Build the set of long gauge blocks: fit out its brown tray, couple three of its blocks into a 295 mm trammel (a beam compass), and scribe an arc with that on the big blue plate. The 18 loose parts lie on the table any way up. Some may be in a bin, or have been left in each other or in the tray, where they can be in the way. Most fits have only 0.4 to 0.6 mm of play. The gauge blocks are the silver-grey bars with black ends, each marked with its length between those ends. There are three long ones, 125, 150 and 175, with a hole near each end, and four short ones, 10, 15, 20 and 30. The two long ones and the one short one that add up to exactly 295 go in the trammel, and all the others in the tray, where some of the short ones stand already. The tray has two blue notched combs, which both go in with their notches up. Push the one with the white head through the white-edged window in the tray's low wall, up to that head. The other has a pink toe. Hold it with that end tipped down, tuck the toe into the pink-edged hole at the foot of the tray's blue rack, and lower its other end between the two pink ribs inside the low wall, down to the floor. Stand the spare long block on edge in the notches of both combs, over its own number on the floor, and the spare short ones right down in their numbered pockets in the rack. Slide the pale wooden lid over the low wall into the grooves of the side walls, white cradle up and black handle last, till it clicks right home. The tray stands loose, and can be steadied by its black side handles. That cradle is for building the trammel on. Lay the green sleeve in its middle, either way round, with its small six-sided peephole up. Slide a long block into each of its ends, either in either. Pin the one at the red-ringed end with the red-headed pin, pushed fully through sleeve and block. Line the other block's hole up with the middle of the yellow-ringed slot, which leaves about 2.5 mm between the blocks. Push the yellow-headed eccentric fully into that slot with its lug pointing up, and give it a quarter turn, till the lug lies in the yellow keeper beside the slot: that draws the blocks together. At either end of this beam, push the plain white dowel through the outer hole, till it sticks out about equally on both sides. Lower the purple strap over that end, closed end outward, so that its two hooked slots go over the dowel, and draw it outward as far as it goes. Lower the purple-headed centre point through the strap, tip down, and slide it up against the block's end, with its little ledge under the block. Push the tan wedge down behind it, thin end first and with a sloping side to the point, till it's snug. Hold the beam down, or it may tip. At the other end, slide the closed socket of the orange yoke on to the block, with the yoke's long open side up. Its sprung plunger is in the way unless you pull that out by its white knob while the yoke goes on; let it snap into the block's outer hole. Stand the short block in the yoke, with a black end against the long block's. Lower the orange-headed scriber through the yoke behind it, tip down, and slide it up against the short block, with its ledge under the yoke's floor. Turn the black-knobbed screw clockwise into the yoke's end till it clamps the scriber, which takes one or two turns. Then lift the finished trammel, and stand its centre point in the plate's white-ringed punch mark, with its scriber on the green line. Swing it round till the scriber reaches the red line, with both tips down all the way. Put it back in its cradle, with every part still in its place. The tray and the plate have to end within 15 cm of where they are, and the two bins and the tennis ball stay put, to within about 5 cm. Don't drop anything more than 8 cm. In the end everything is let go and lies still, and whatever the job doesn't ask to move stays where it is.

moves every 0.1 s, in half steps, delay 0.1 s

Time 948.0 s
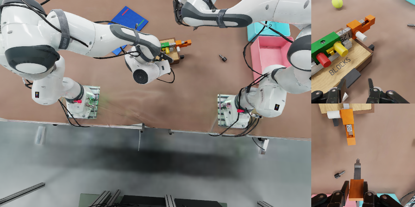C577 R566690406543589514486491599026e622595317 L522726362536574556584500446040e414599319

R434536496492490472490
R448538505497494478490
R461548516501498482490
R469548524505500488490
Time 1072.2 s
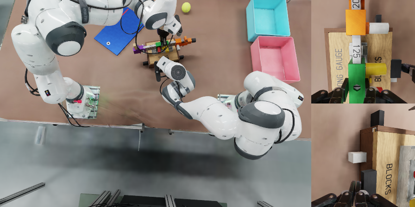C577 R523744366491587549483450585003e590632253 L516725396498600500518500402029e425609338

R496498506 L500522496
R496498506 L500522496
R496498506 L500522496
R496498506 L502522496
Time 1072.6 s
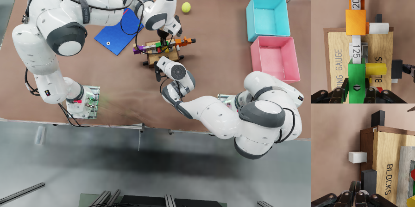C577 R523744366491587549482451585003e590631253 L516727396498600500518500402029e426609338

R496498506 L502520496
R498498506 L502518496
R498498506 L500516496
R498498506 L500514498
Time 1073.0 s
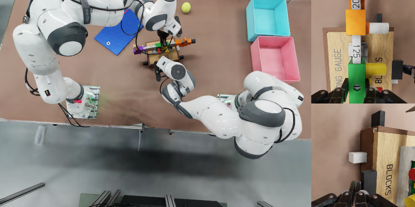C577 R523744366491587548482451585003e590631253 L516728396498600500518500402029e426609338

R498498506 L500514498
R498498506 L500510498
R498498506 L498508498
R498498506 L498506498
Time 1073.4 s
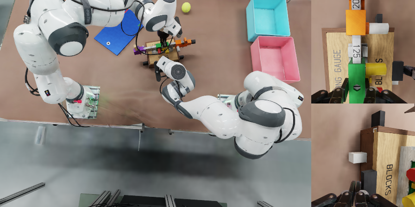C577 R523744366491587548482451585003e590631253 L517728396499600500519500402029e427610338

R498498506 L498506498
R498498506 L498506498
R498498506 L498506498
R498498506 L496506498
